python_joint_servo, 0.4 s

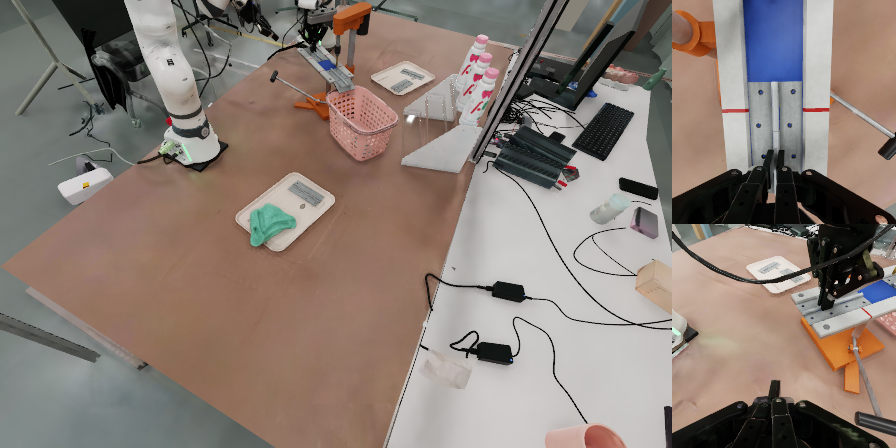R joints 57 4 46 -132 -67 131 117, 2 48 226, 58 39 -71, 56 -83 0, 0. L joints -19 -5 -50 -134 -5 130 -31, 180 67 215, 0 0 -100, -56 -83 0, 7. Camera 845 -1154 858, -22 54 -81, 90 44 5
right.servo_j([0.997, 0.075, 0.796, -2.313, -1.167, 2.292, 2.048])
right.gripper.move(0.000)
left.servo_j([-0.338, -0.087, -0.867, -2.346, -0.083, 2.274, -0.548])
left.gripper.move(0.007)

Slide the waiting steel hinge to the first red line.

right.servo_j([0.946, 0.084, 0.755, -2.314, -1.241, 2.385, 2.003])
left.servo_j([-0.351, -0.219, -0.834, -2.318, -0.187, 2.149, -0.485])
left.gripper.move(0.022)
